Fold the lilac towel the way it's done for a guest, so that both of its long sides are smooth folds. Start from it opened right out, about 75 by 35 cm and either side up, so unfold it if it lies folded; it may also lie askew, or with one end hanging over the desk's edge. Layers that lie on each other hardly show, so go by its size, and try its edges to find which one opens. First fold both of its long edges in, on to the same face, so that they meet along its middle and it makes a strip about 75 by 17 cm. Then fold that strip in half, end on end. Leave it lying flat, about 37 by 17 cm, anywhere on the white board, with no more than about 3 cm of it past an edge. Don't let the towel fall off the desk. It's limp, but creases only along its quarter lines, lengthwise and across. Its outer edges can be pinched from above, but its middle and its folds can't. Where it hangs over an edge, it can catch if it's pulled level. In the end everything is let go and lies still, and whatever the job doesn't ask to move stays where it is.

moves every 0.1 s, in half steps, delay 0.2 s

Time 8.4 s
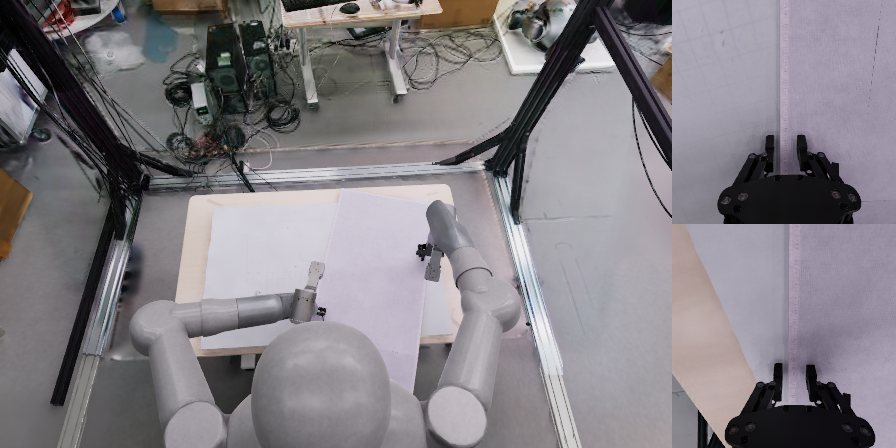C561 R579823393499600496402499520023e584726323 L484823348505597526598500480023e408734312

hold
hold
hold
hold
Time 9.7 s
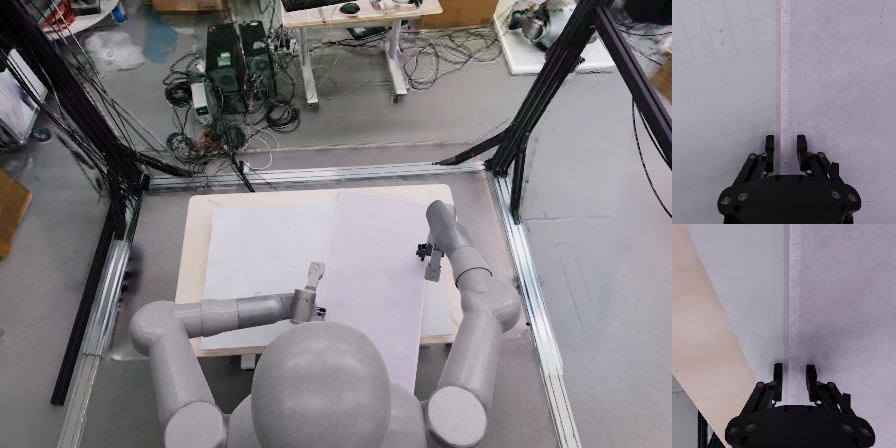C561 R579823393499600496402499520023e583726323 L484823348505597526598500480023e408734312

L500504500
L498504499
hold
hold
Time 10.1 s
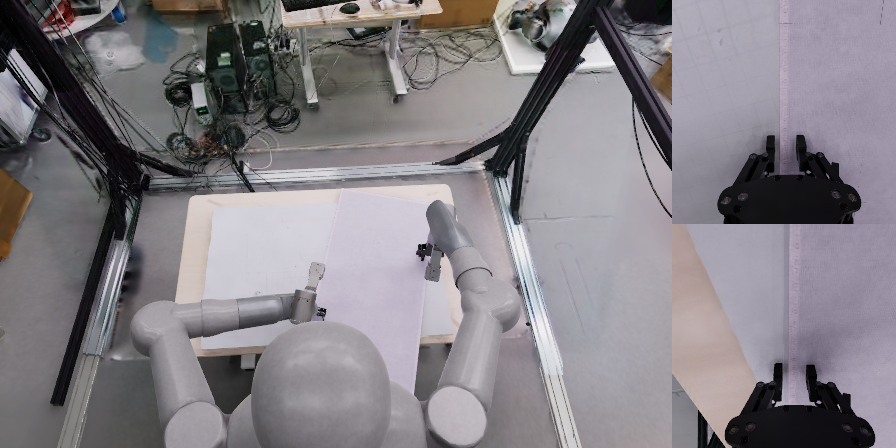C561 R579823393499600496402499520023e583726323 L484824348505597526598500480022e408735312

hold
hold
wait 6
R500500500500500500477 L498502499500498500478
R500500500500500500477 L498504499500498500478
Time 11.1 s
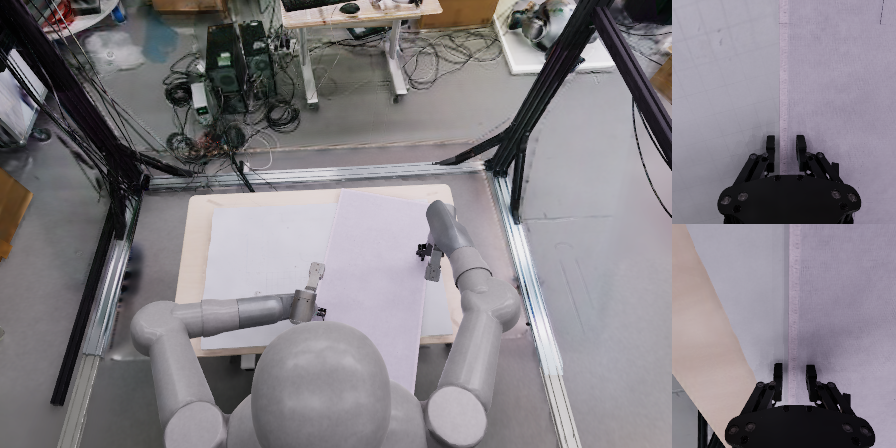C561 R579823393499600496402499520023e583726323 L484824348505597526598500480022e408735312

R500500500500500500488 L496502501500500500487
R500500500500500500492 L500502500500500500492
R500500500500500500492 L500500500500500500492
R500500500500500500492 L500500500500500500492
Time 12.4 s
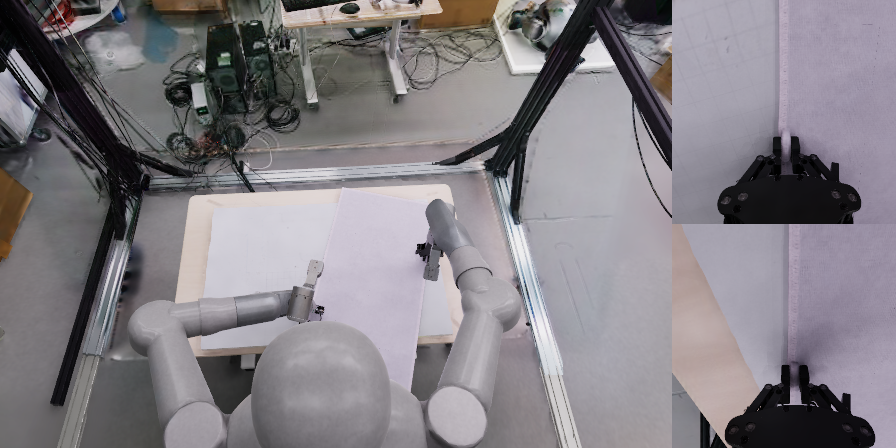C561 R578822393499600496403500524009e584726323 L481822351506597524597500475009e407733311

R491496495500514500492 L477480551503512499492e488500493
R489498490500518500492 L472480560503518499492e488500493
R486498491501514503492 L475484551501514498492
R485496482502516501492 L475486551501516498492
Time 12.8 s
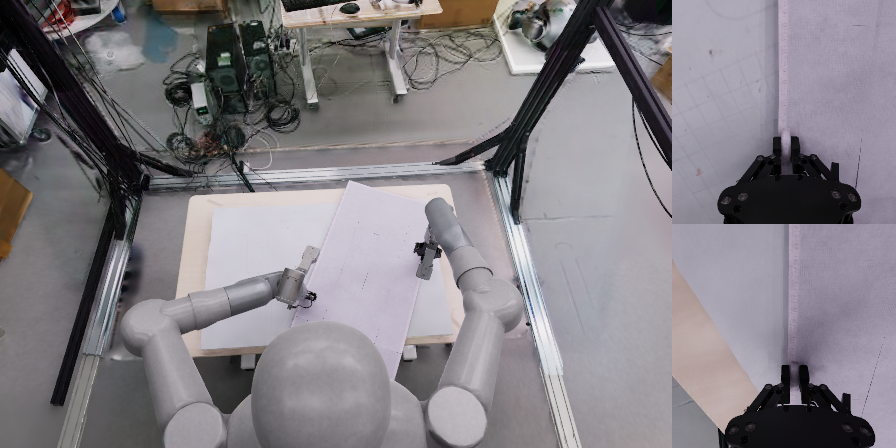C561 R576822392499600496406501535009e586725323 L475819363509597524593500464009e404730311

R482496474500522500492 L470486559503522499492
R482496479499518502492e525484490 L473488550502516501492
R479496469499520502492 L474490548500518500492
R475496457500526500492 L471492557501528498492
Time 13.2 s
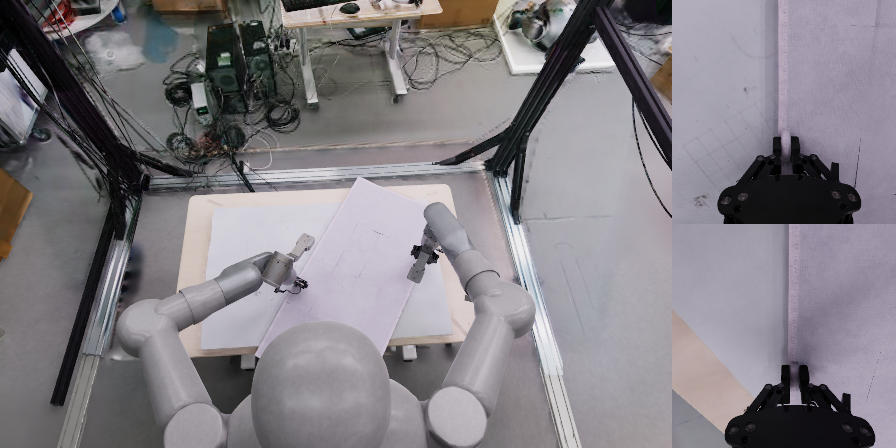C561 R573822389499600497412500547009e591724320 L468818372511597523588501453009e404728311

R482498468499516502492 L479492541501516498492
R479496463499516502492 L483494536500516500492
R474496448500526500492 L482494544500526500492e524464522
R464498434499530502492 L475492551502528501492e530458524
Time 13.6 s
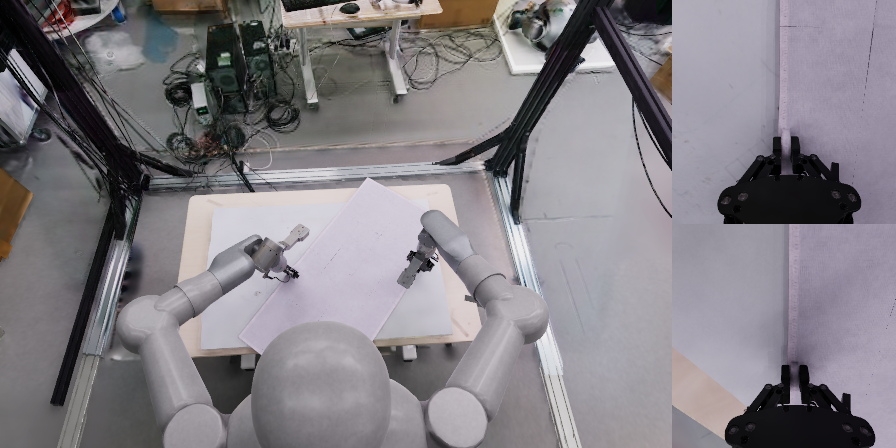C561 R569821382499600497420501560009e597722317 L464819380516597520580499440009e406724313

R464496434501528503492 L480490550506528502492
R480496456500516500492e520482486 L490492533504518501492
R478498456499516502492e514482490 L495494530505518504492
R472496447500524500492 L498494535507524505492
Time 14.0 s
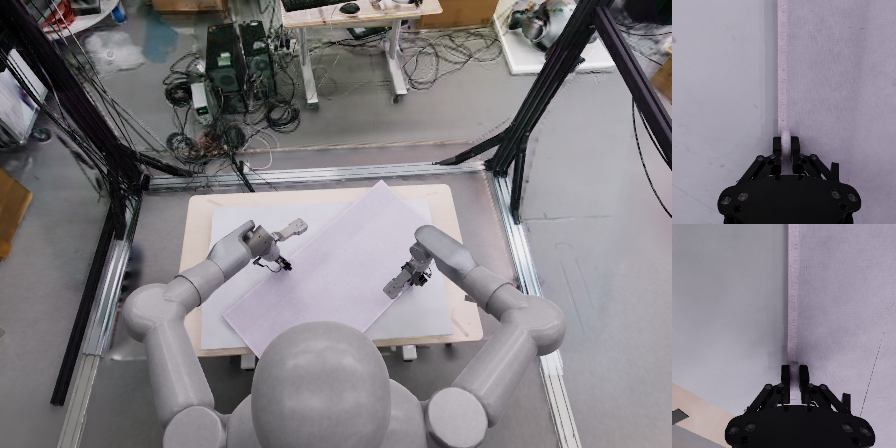C561 R562821370497600497432500573009e603720312 L458819388518597518569501427009e410720316

R477498458500516500492 L501494526506518502492
R477498458500516500492 L502494524508518503492
R469500444499524502492 L502496529509524503492
R475500457499516502492 L505494521508518503492
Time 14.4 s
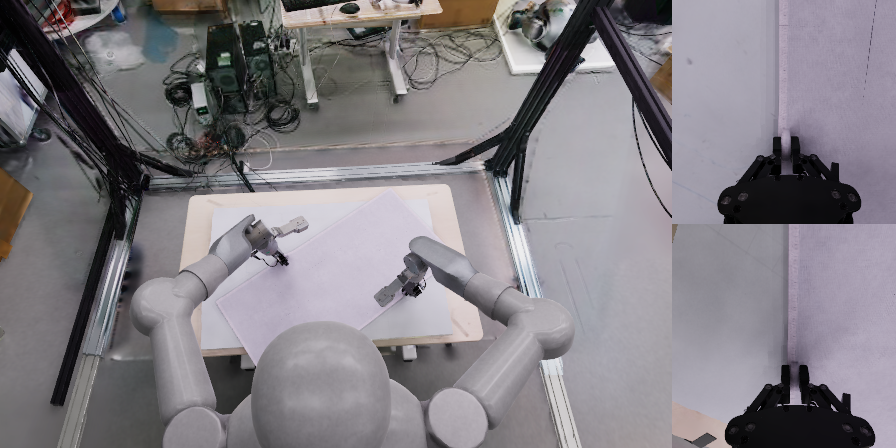C561 R558821362498600499442500582009e606718310 L457819393517597519558506419009e415718318

R475500459499516502492 L507496522507518505492
R466500447500524500492 L509496529511524506492
R476500460500516500492 L510496521508516503492
R476500461499514502492 L512498519508516501492
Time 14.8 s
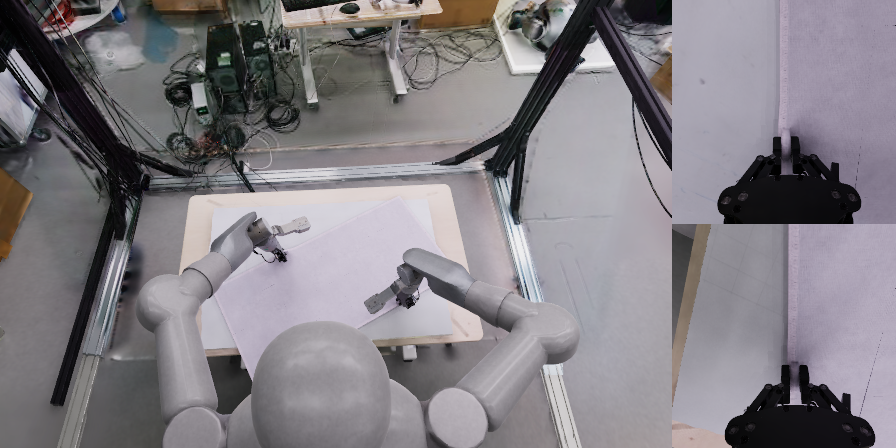C561 R551821352497600499456500590009e608719308 L457819399517596523544513411009e418718320

R470500455499522502492 L514498526510522502492
R475502459497516501492 L513500517508516503492
R478502467498512499492 L514502516506514502492
R477502468500514500492 L517502519504516499492
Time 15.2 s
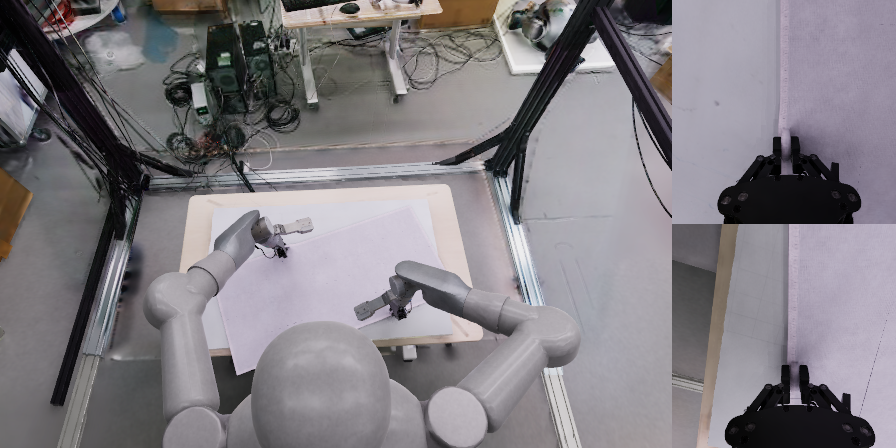C561 R546821345497600499466499594009e608721307 L458820402518595526534519408009e421719321

R476504468499514502492 L515502518504516501492
R482504474497512501492 L512500515504512501492
R487502483497508501492 L512498509503508499492
R488502485500506500492 L510502508503506499492
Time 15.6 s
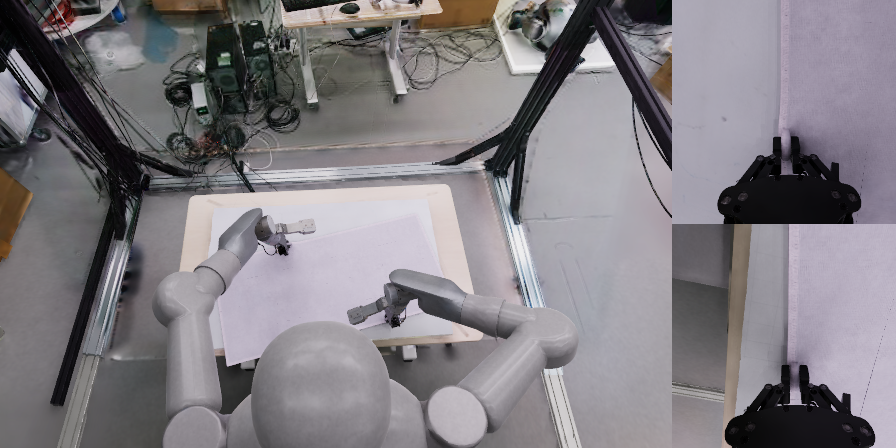C561 R543822340497600500475499597009e608723307 L460821405520594527524522405009e425721321

R490502486500506500492 L511504510500508500492
R488504485497506501492 L514504509500508500492
R488504485497508501492 L513504511502508501492
R488502485498508499492 L511504510502508501492
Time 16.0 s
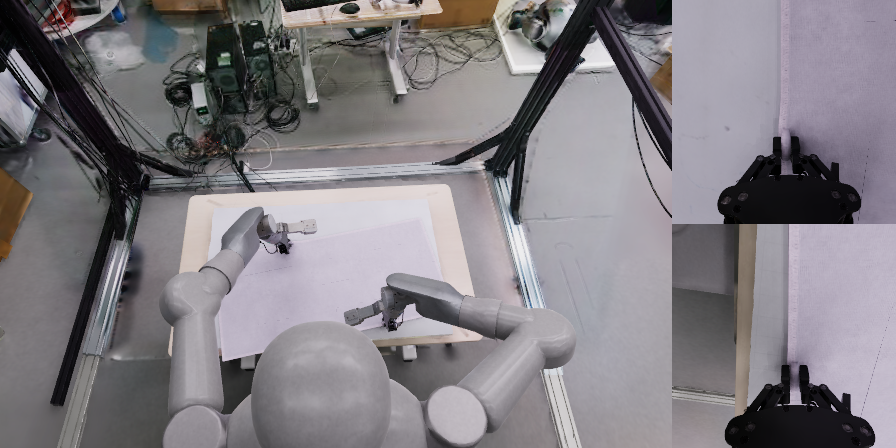C561 R541822337496600500479499598009e608724307 L461822407521594526520522405009e428723322

R490502488 L512504509501506498492
R495502492 L507500505
R498500495 L506498502
R499500496 L506496500
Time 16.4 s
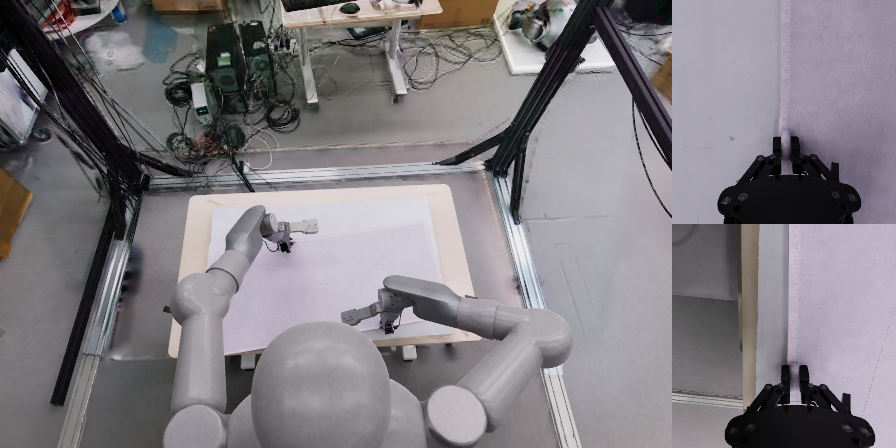C561 R539822336497600500483500598009e607725307 L462823409522594526517522404009e431726322

L506496500
L506496500
L506496500
L504496501
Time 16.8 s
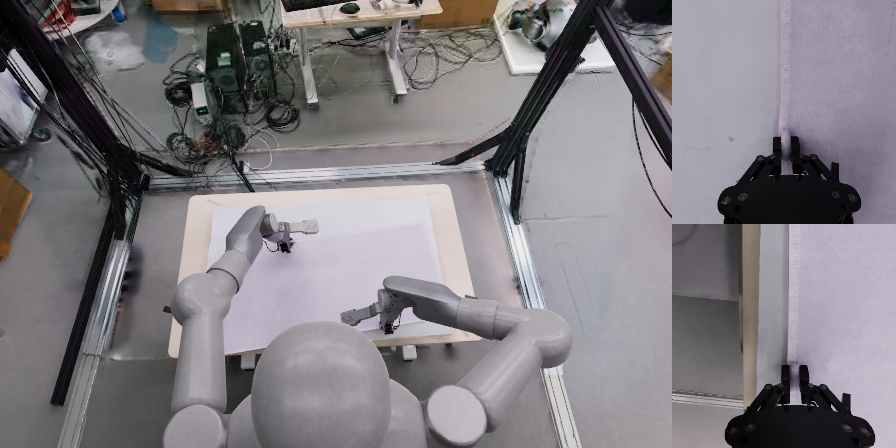C561 R539823336497600499483500598009e607725307 L462823409522594526517522404009e432726322

L504496501
L504498501
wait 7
L497474490499500502514
L494448481497500501514
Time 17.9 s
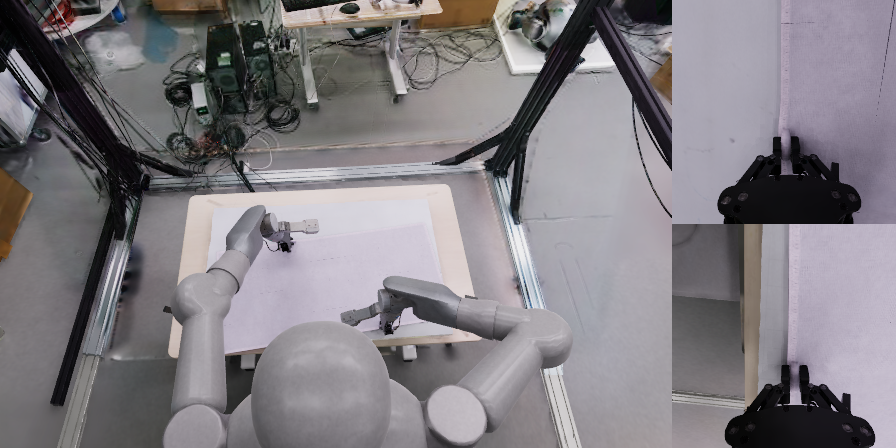C561 R539823335497600499483500599009e607725307 L462822409522594526516522404009e430724322

L485450458496500501511
L475468446
L475482435496500501500
L473490435494500500500e429478474
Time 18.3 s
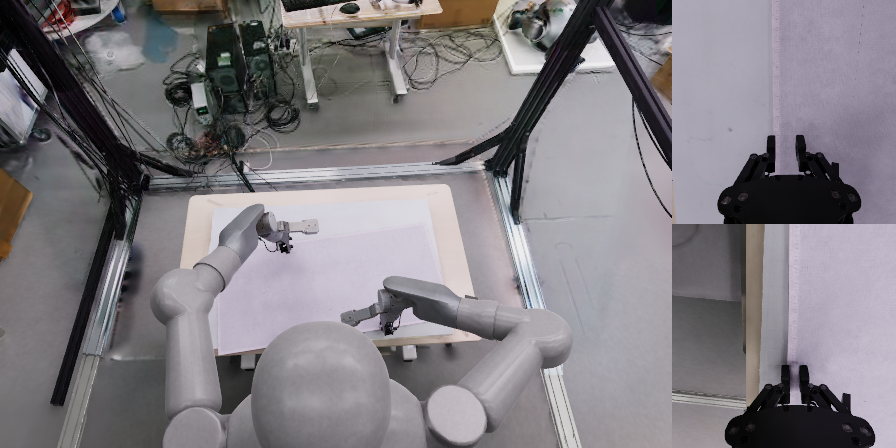C561 R539823335497600499483501599009e607725307 L462815401522595524515521403021e421716320

L471500432494498500500e432490471
L473506428494498500500
L481506453
L480504455497500501500
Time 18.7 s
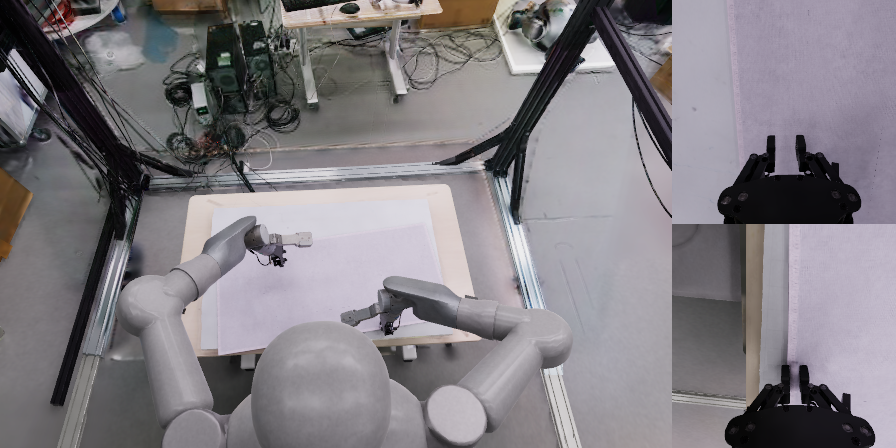C561 R539823335497600499483501599009e607725307 L458814389522595521515518403021e409711316

L477506441495498502500
L469508427493498502500
L480504456
L478506454496498501500
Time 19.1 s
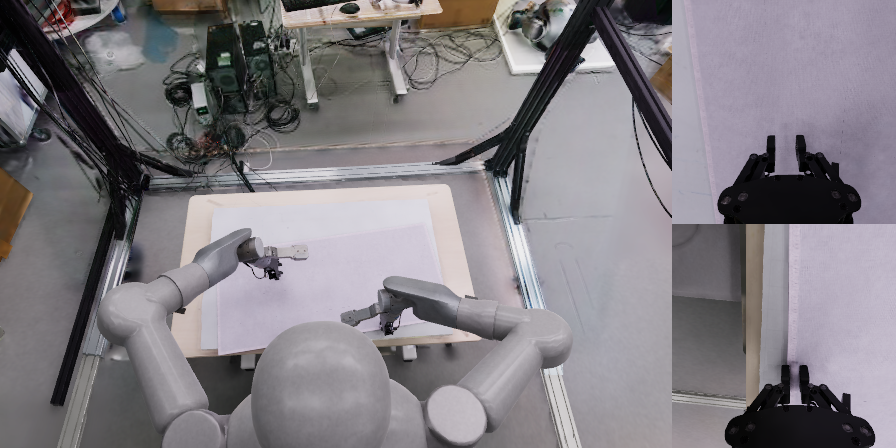C561 R539823335497600499483501599009e607725307 L455815377522596518515515402021e401709312

L477506441495500502500
L472508426495500502500e451506459
L480504455e464512470
L484506451496498501500
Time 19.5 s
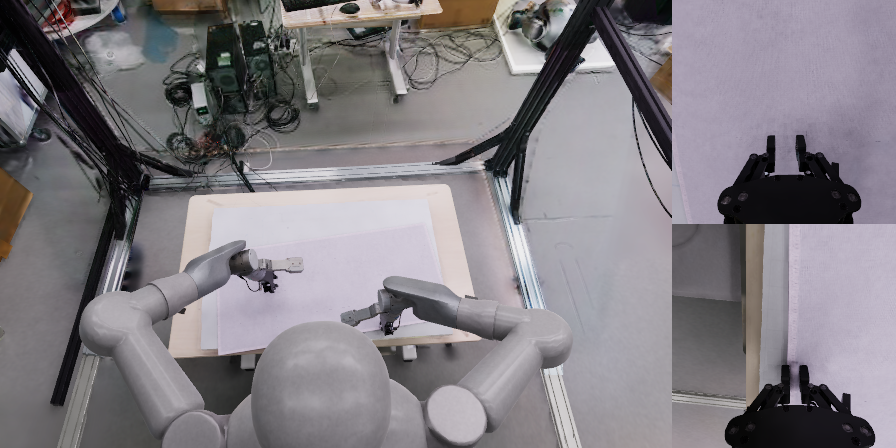C561 R539823335497600499483501599009e607725307 L451816366521597515514512402021e395708307

L480508437493498502500
L472510426493498502500
L478506456
L481504453496500501500
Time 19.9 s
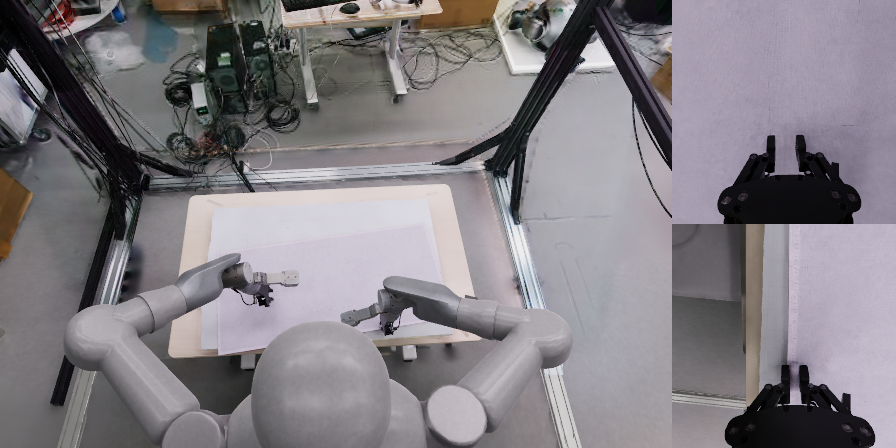C561 R539823335497600499483501599009e607725307 L448817355521597512514509401021e388709300

L479506441e466512458
L472510426493498502500e460516447
L482508449494496500500
L484506451496498501500
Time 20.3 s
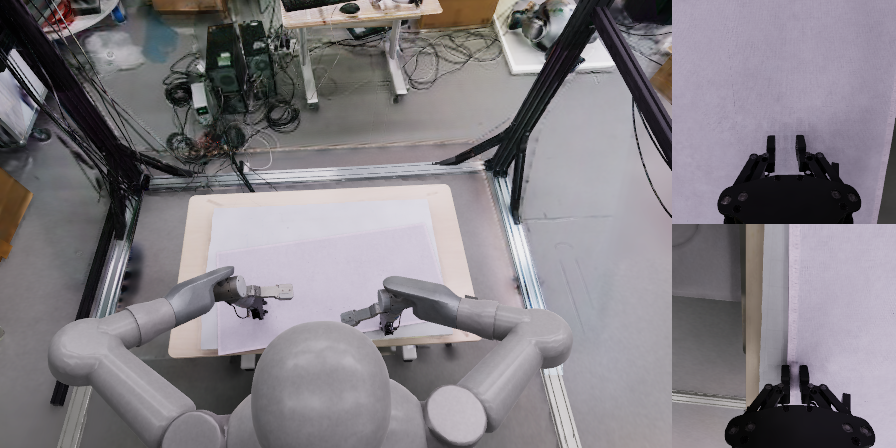C561 R539823335497600499483501599009e607725307 L444818344521597510514507401021e383710294

L479506439496500501500
L477508430493500502500
L483504453
L486504461e483514466
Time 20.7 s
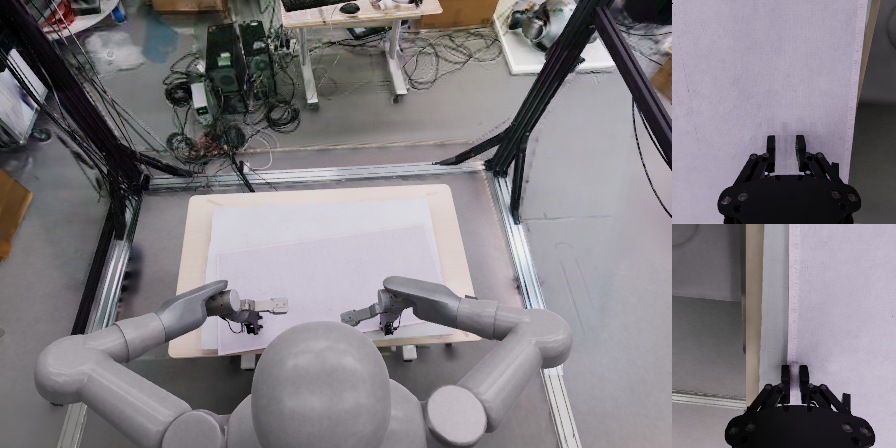C561 R539823335497600499483501599009e607725307 L441819333521597506513504401021e378711287

L486504463497498501500e481516463
L487506459494498500500
L489504471
L490504475
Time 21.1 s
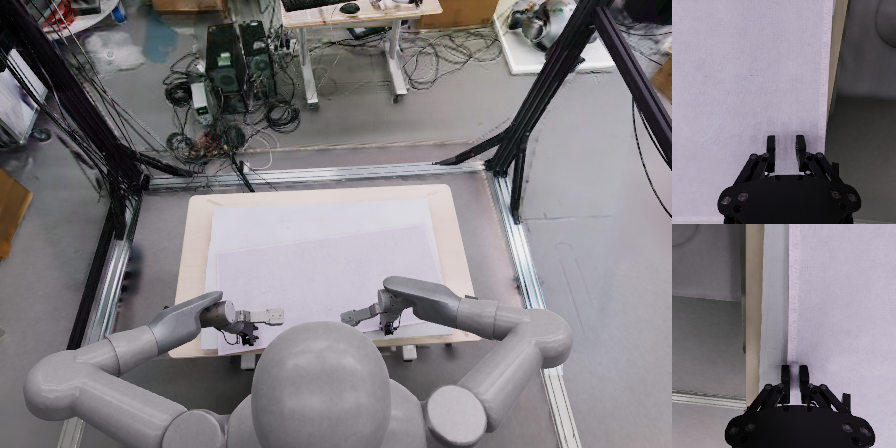C561 R539823335497600499483501599009e607725307 L439820327521598505513502401021e375712281

L493502478
L492502482
L491502484
L492502482497498501500e494512481
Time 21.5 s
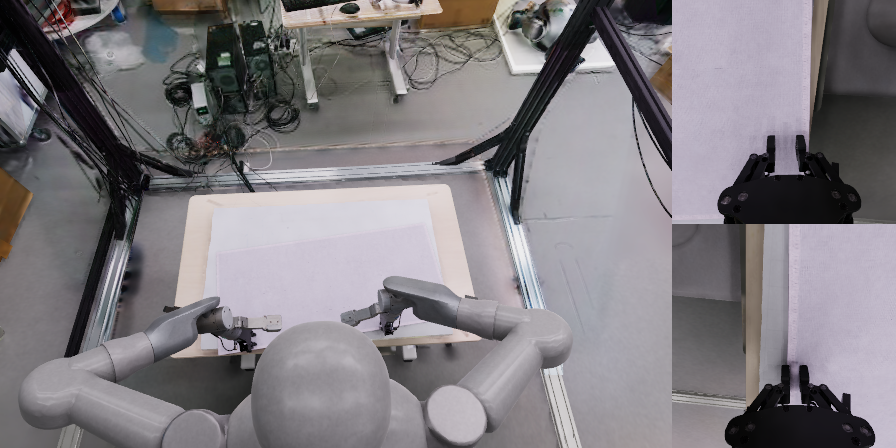C561 R539823335497600499483501599009e607725307 L438820323521598504513501401021e374713277

L493502483e493512483
L497504486
L496504492
L498502495
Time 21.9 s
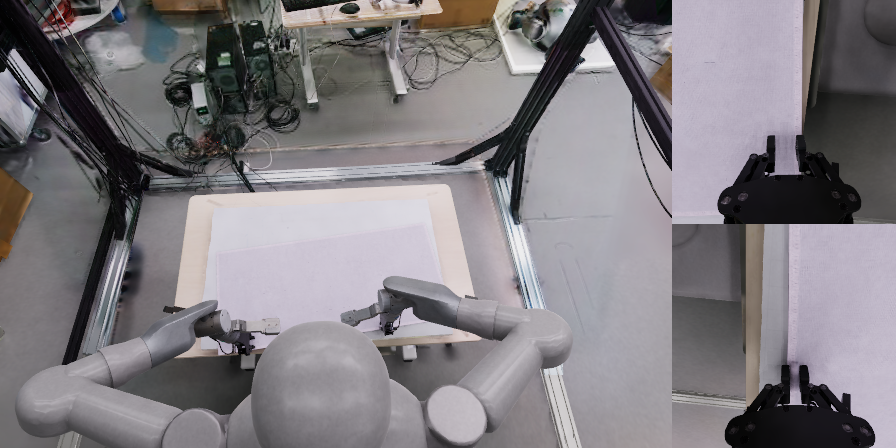C561 R539823335497600499483501599009e607725307 L438820321521598504514501401021e373714275

L497502497
L497502497
L497502497
L497502497
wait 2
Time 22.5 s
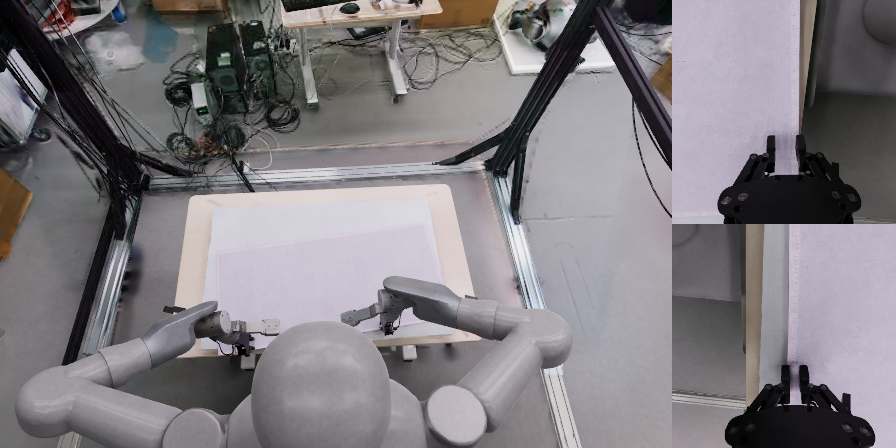C561 R539823335497600499483501599009e607725307 L437821320521598503514501401021e373714275

L498506499
L500512500
L501516498
L503516499
L503516497
L503510499
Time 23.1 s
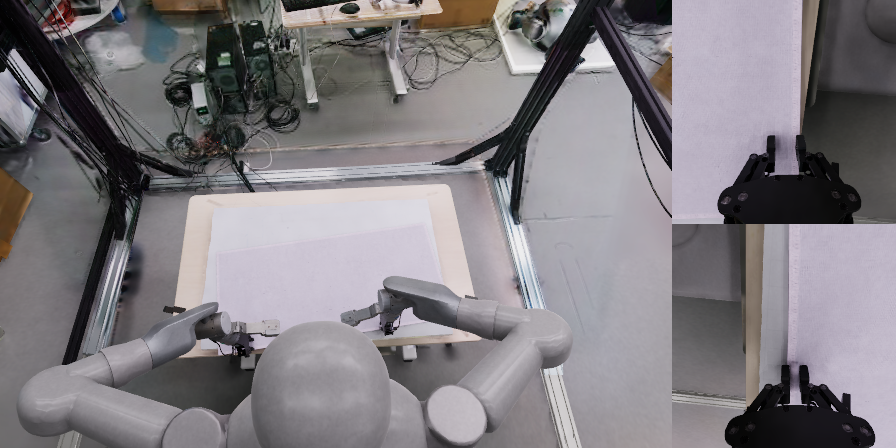C561 R539823335497600499483501599009e607725307 L437823320520598504515501401021e373715275

L503504499
L503504499
L503504499
L503504499
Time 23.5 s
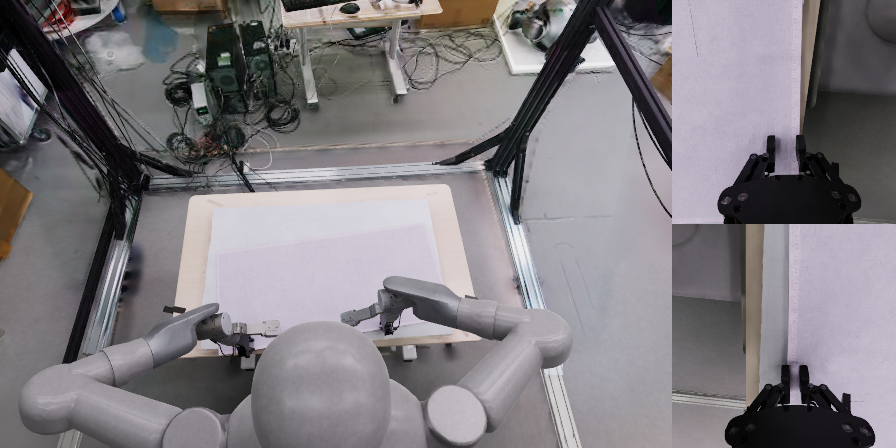C561 R539823335497600499483500599009e607725307 L437824320520598504515501401021e373715276

L503504499
L503502499
L503502499
L503504499
L503504499
L503504499
L503504499
L503504499
L503502499
L503502499498500499479
L503504499498500499479
L503502497500500500487
L503500499501500498492
L503500499500500500492
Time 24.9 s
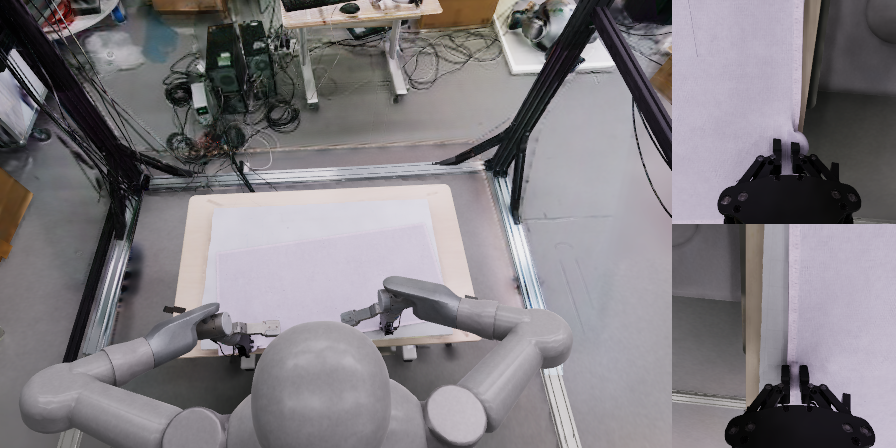C561 R539823335497600499483500599009e607725307 L437824320520598504515501401009e373715276

L503500499500500500492
hold
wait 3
R491476495504504501492 L492474504502502501492
R484450490506506502492 L483448507504506499492
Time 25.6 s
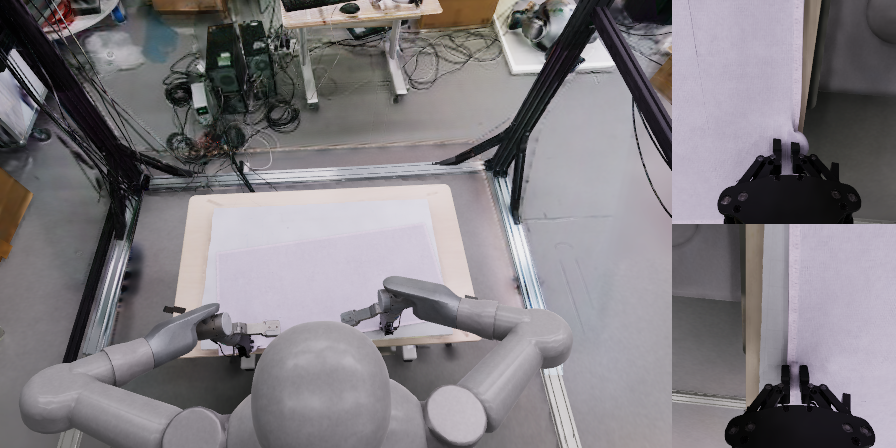C561 R539823335497600499483500599009e607725307 L437824320520598504515501401009e373715276

R466432483508510503492 L463430525508510501492
R452426478506514500492 L447426540511514500492
R460430511506510502492 L459428562511508500492
R471432549506502502492 L475432576508500501492
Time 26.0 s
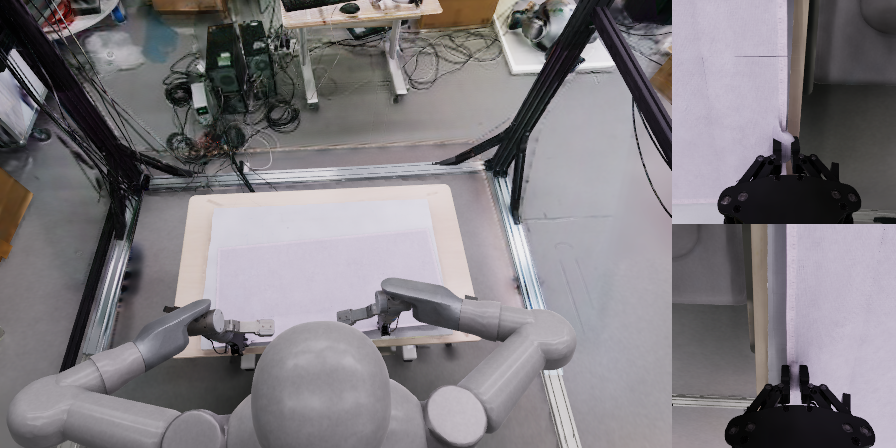C561 R535813332497600503490497599009e608723307 L432815321520598503507502400009e371712271

R489452572 L489452583506500500492
R491470578504500499492 L491470582506500500492e511498540
R496484564 L496482564e510504536
R495500562504500501492 L497502561
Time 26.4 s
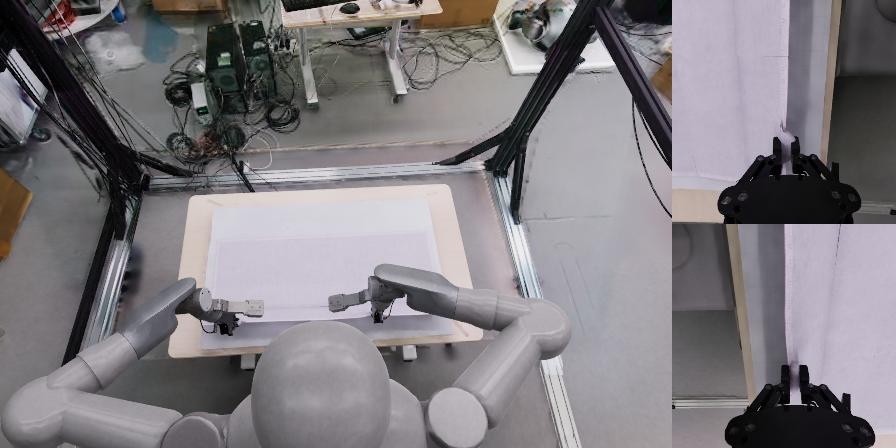C561 R530801343496600506493494600009e604719312 L427804336520598507505506400009e372709272

R495516566 L498516565504500501492
R496520558e473494522 L497518561
R497534550e471502521 L499530551
R496542545 L498540542
